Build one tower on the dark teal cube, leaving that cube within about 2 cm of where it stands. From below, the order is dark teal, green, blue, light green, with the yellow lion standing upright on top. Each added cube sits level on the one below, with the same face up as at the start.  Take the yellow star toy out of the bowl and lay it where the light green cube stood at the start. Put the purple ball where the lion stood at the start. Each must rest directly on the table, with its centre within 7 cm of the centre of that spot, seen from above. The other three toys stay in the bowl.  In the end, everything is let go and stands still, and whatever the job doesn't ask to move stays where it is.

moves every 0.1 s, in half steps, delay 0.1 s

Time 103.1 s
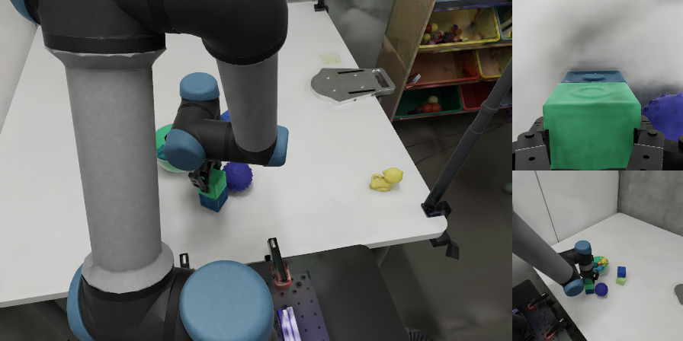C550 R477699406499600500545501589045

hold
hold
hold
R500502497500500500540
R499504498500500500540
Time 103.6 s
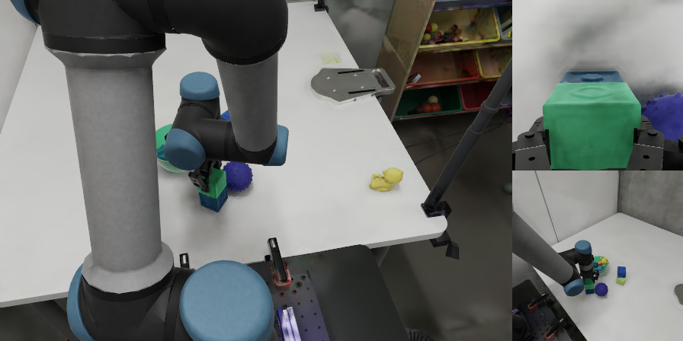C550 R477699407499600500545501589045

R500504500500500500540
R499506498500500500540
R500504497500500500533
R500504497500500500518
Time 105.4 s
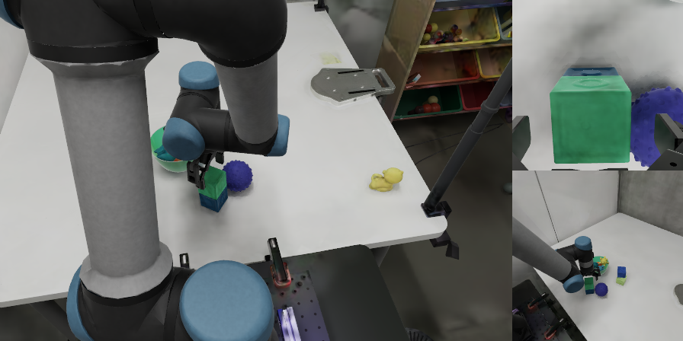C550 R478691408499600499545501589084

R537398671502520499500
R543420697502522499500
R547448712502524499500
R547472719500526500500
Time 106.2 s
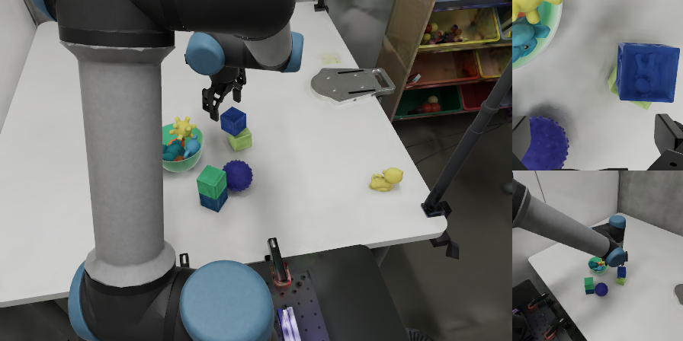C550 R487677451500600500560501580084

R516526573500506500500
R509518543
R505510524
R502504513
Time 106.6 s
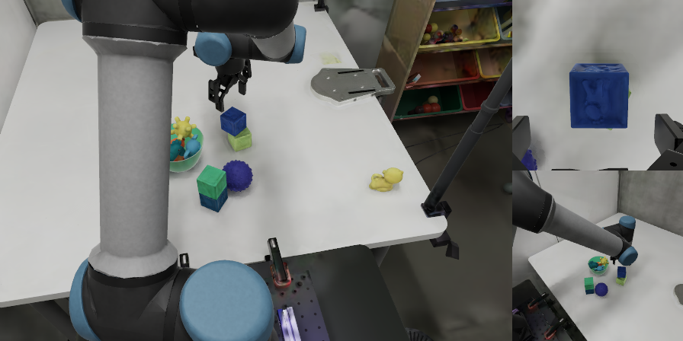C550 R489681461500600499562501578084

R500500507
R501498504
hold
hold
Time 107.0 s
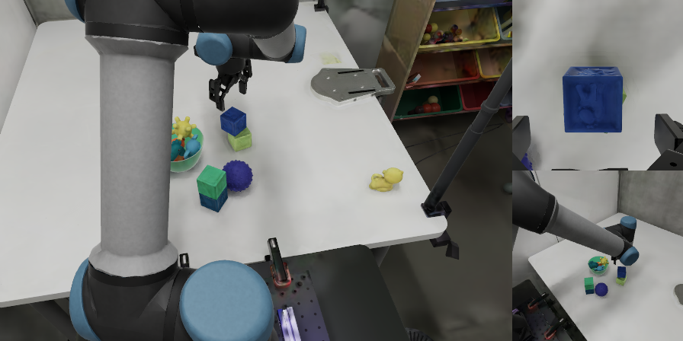C550 R490681463500600499563501578084

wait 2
R499524498
R499548498
R500580497500502500500
R499604496
R499602496
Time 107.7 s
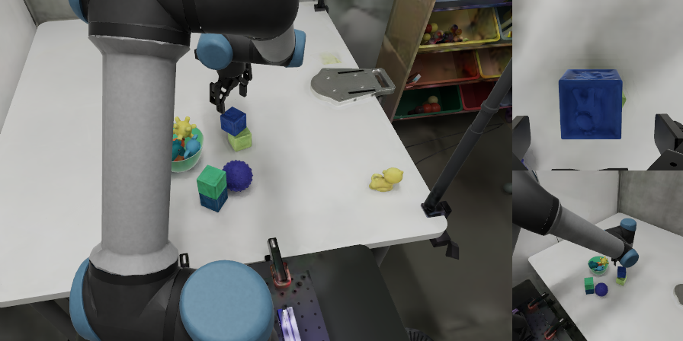C550 R490685463500600500563500578084

R499594496
R499572496
R499554496
R499534496500500500460
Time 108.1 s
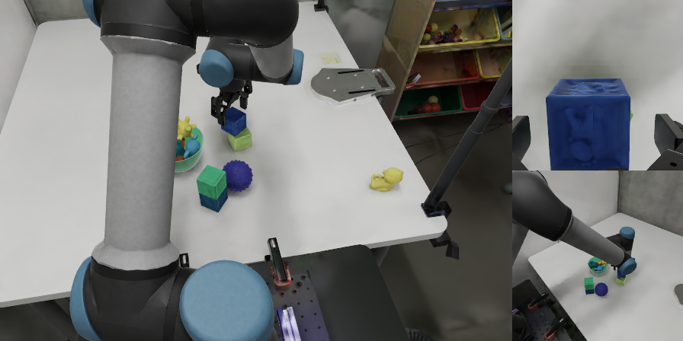C550 R490696463500600500563500577084

R499522496500500500460
R499512496500500500460
R499506496
R499502496500500500460
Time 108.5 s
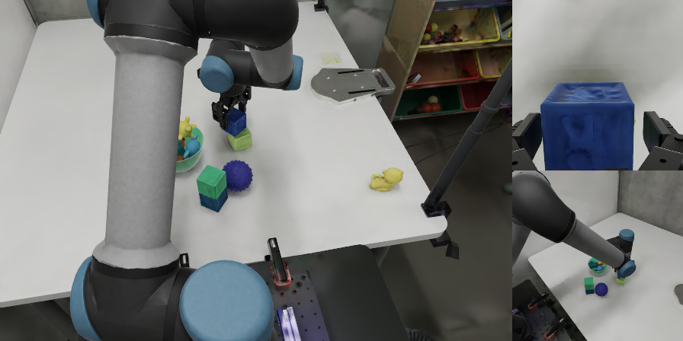C550 R490699463500600500563500577062

R499500496500500500460
R499500496500500500460
R499500498500500500460
R499498498500500500460
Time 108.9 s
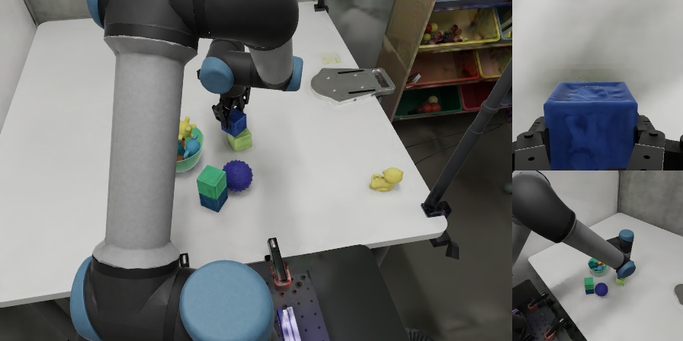C550 R490699462500600500563500577045

R500498500500500500460
hold
R499478496
R497456490
R490428453500496500490
R482408419500492500490
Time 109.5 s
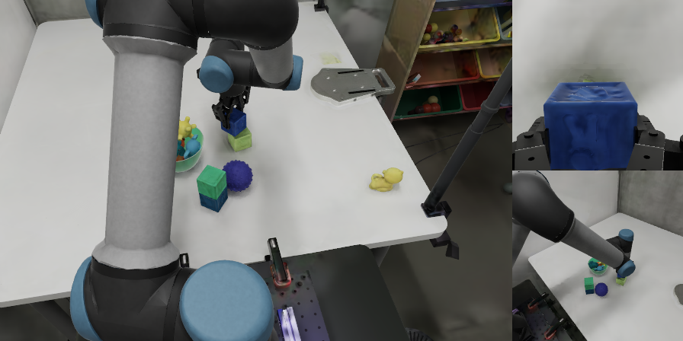C550 R489698462500600500563500577045

R473402376500488500490
R466404343500482500490
R460414321500478500490
R456426306500476500490
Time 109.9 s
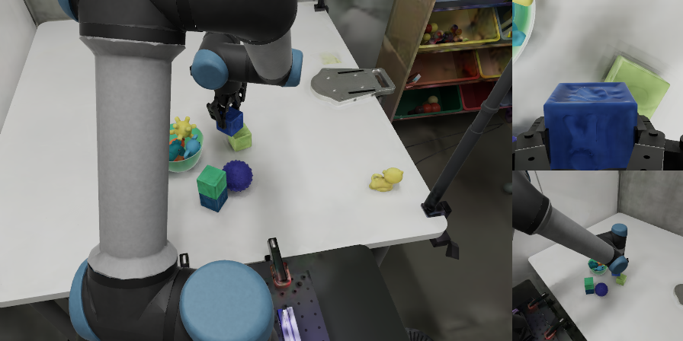C550 R487687449500600499560501580045

R455442297502474499490
R453456291503474500490
R457486308503478500490
R462510327503482500490
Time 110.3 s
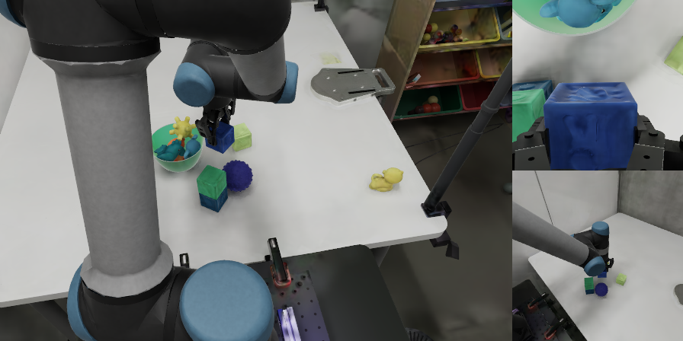C550 R482679425500600499552501586045

R472530374500488500490
R479542418500492500490
R487538455
R495532479
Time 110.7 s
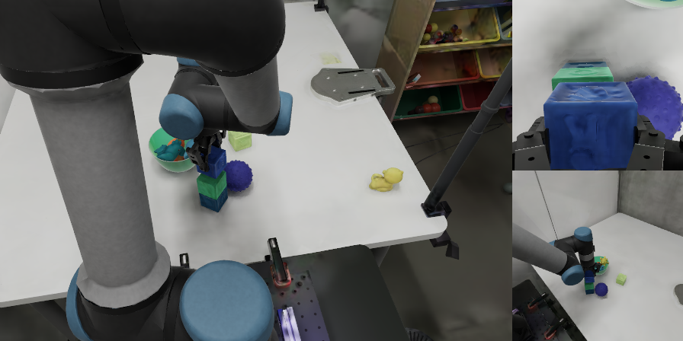C550 R478682408500600500547500588045

R496522491
R498514497
R499508498
R498504501
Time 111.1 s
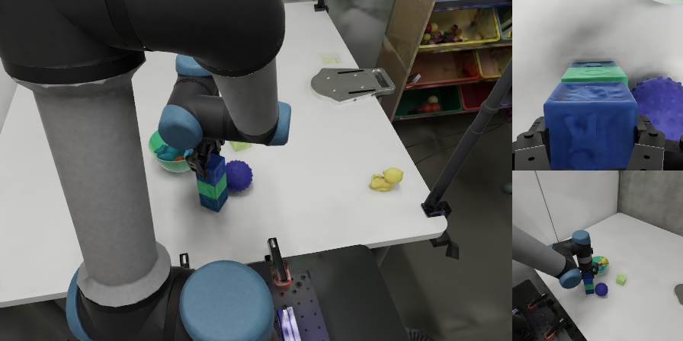C550 R478685406500600500546500589045

hold
hold
hold
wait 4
R501500502502502499540
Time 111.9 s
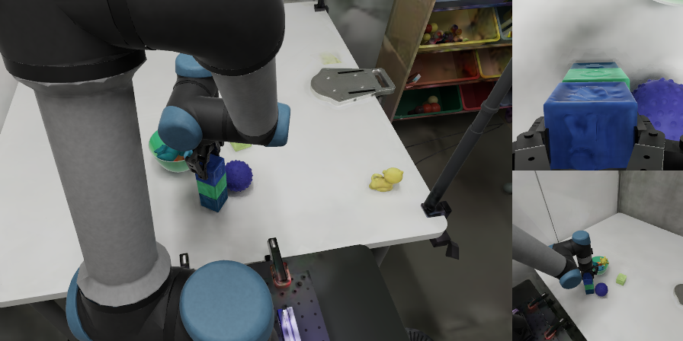C550 R477685406500600500546500589045

R500502500502502499540
R500502500500502500540
R500504497500500500540
R500504497500500500533
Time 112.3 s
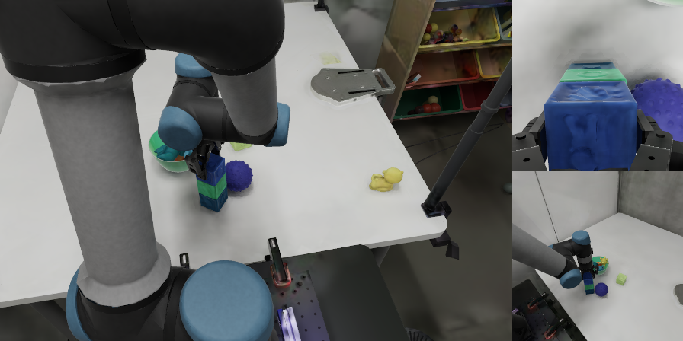C550 R478685406500600500546500589060

R500504497500500500518
R500504497
R499504496
R499504496
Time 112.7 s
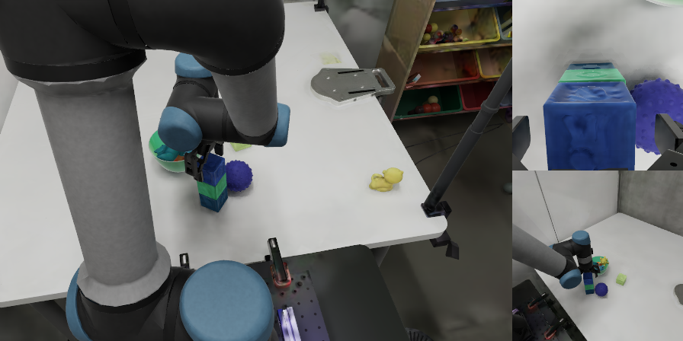C550 R478685407500600501546499589085

R499502496
hold
hold
hold
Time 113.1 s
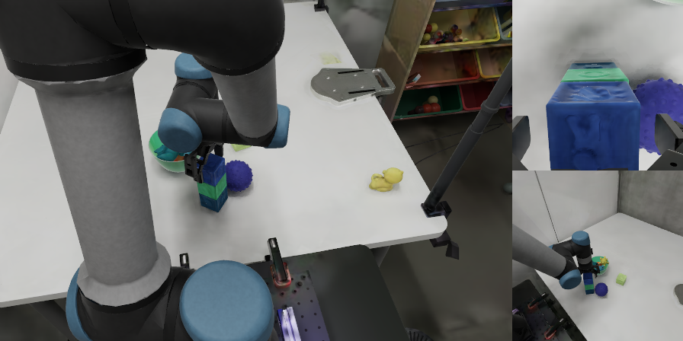C550 R478686406500600500546500589085

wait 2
R501476502
R501452502
R505414514500504500500
R509382526500510500500
R522388566500522500500
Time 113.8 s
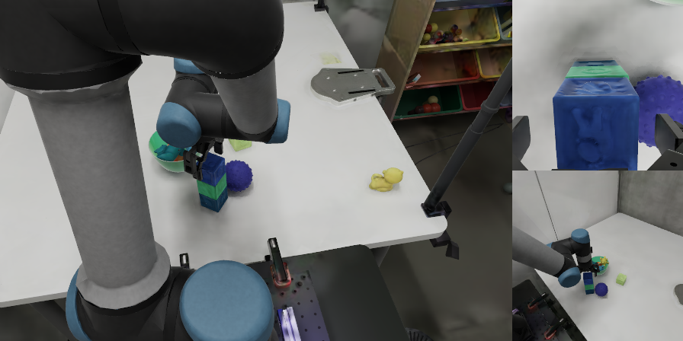C550 R478681406500600500547500588085

R533404602500534500500
R545450641500552500500
R552490668502564499500
R557532682502576499500
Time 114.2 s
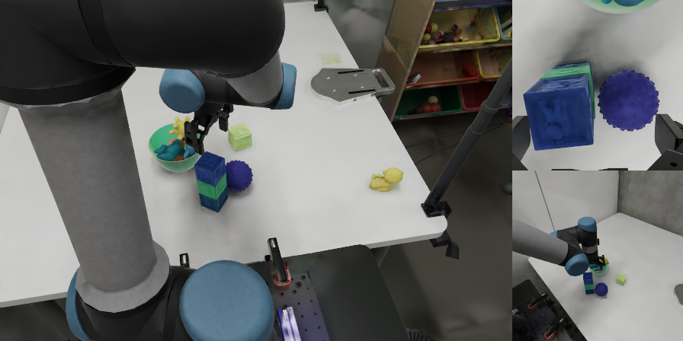C550 R481670416500600499558501582085

R561560686500582500500
R559586685500582500500
R560602682500582500500
R554610664500572500500
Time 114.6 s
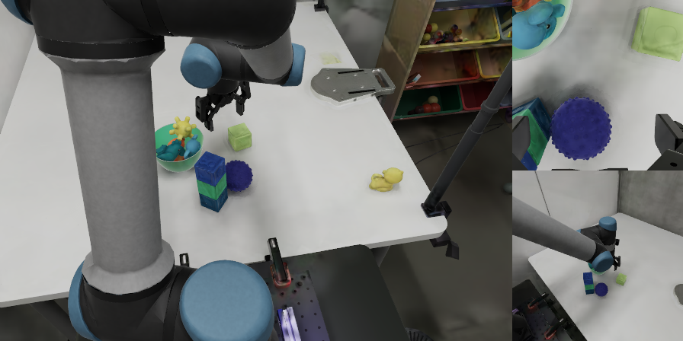C550 R487676438500600499581500559085

R548612646500562500500
R536598610502546499500
R527582580502532499500
R518556551503520500500
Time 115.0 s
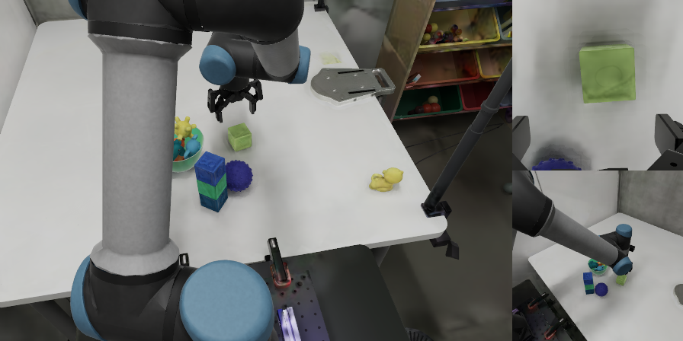C550 R493689455500600499593500535085

R511534532501512502500
R507518517501506502500
R506508511
R503504508
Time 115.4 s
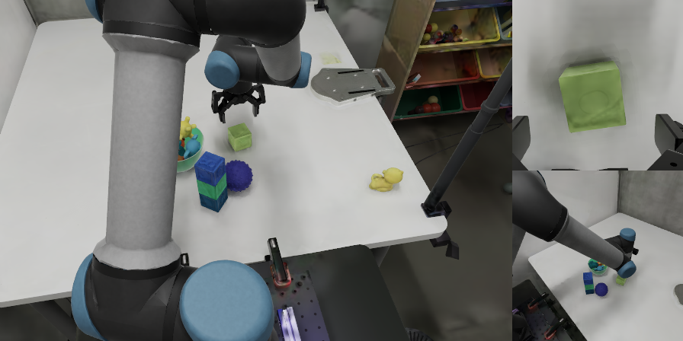C550 R494694459500600500596500529085

R502502506
R504500505
R502500503
hold
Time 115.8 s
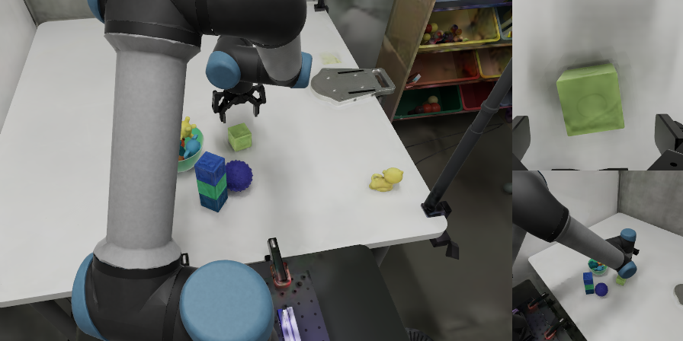C550 R494695460499600500596501529085

hold
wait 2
R498524497499488498500
R495550496499478498500
R494580495499472498500
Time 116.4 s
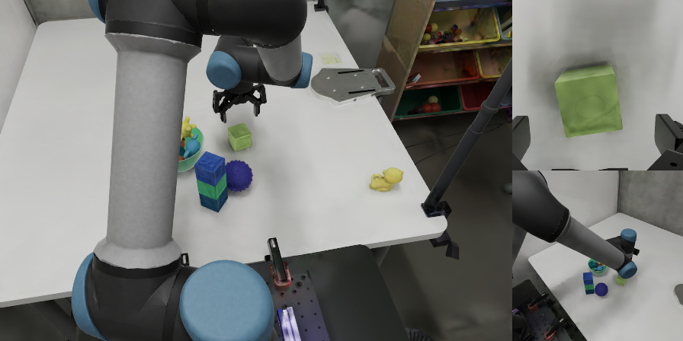C550 R495695460499600500595501530085

R494604495500470500500
R494602495500476500500
R495592494500484500500
R495572494500490500500
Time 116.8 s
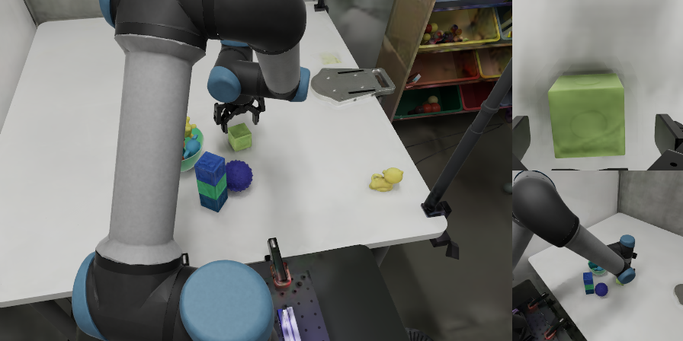C550 R495705460500600500591500540085

R495552494
R495534494500498500460
R495520494497498500460
R496510495497500500460
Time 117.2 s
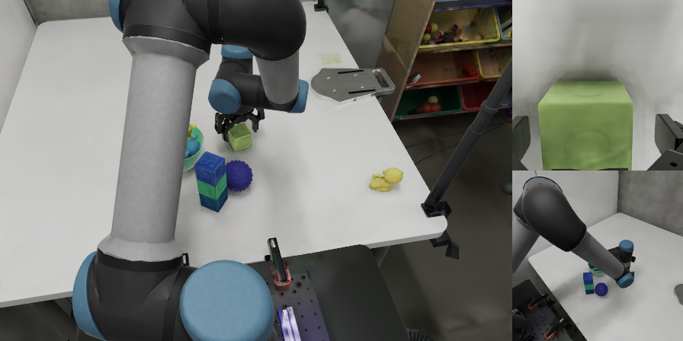C550 R494712460500600501590500543085

R496504495
R496502495500500500460
R496498498500500500460
R496498498500500500460
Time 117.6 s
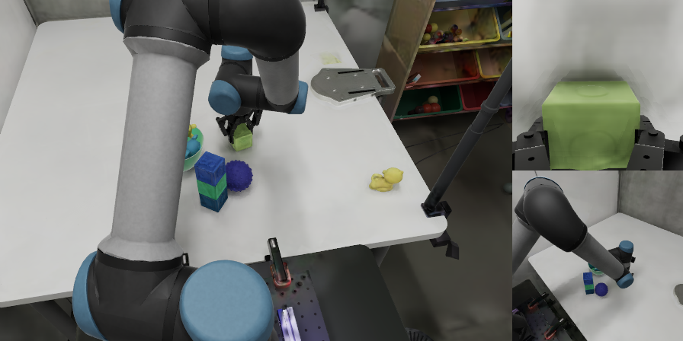C550 R494713460500600500590500543045

R496498498500500500460
R496498498500500500460
hold
hold
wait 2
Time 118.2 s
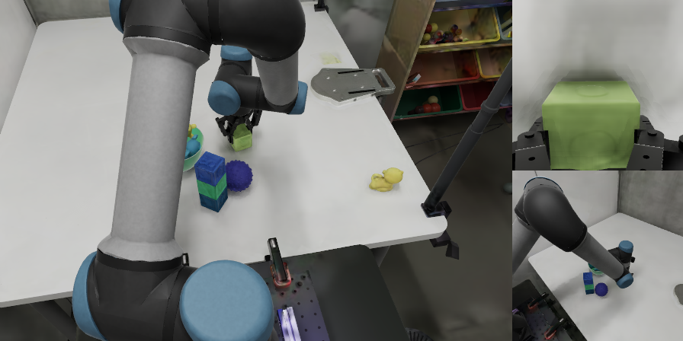C550 R494713460500600500590500543045

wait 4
R502476499
R499452496
R494408472500482500490
R486372448500464500490
R475346416500438500490
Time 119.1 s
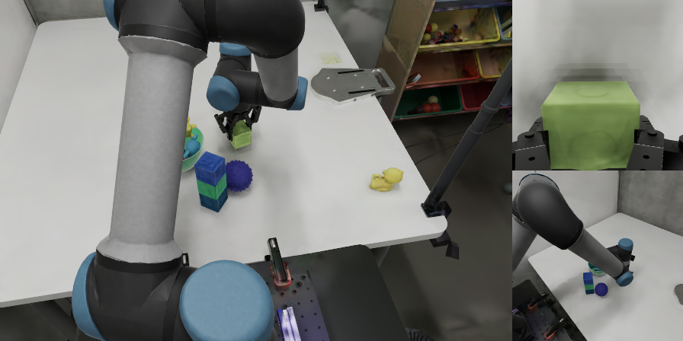C550 R493708458500600500589500545045

R468332392500416500490
R461330370500406500490
R456334353500400500490
R452342341500416500490
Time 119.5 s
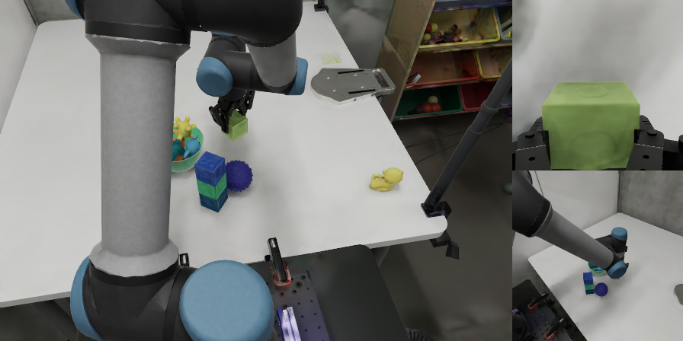C550 R490688447500600500572500569044

R450352331500434500490
R446372319500458500490
R443390311500476500490
R450444331500488500490
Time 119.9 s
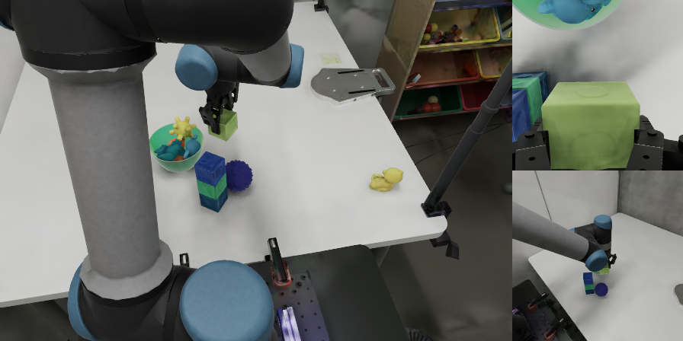C550 R484670427500600500549500587044

R456494353500494500490
R470530398
R481552434
R489550466
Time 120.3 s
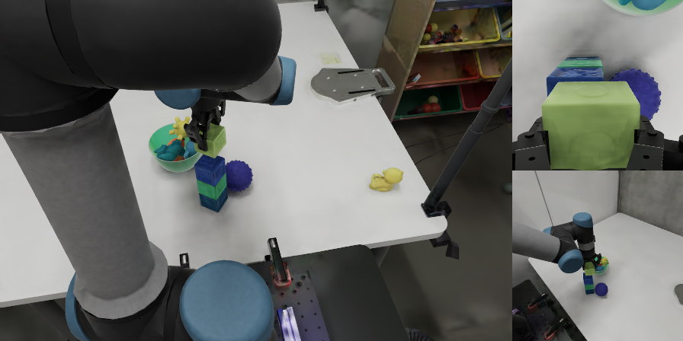C550 R479666409500600500545500589045

R495542484
R498528491
R500518497
R500512497
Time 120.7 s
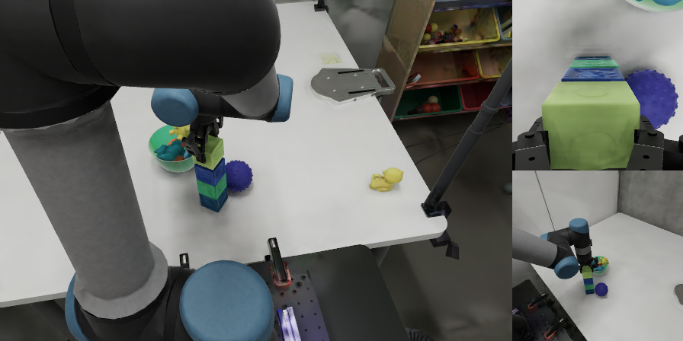C550 R478671406500600500545500589045

R500508500
R500506500
R500504500
hold
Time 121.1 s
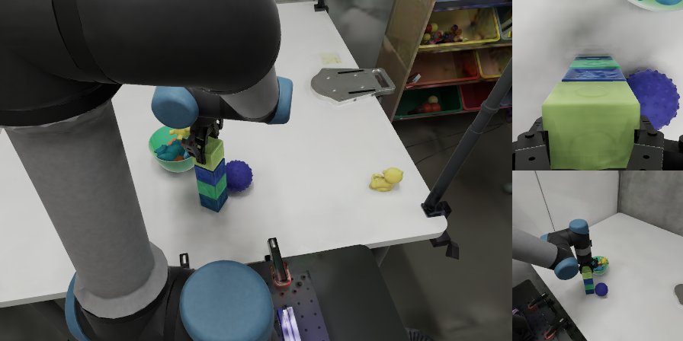C550 R478672406500600500545500589045

hold
hold
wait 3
R500500500500500500540
R500502500500500500540
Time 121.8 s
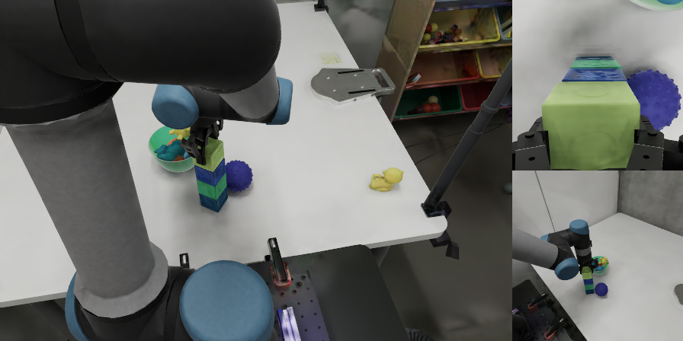C550 R478672406500600500545500589045

R500504500500500500540
R500504500500500500540
R500504500500500500533
R500504500500500500518
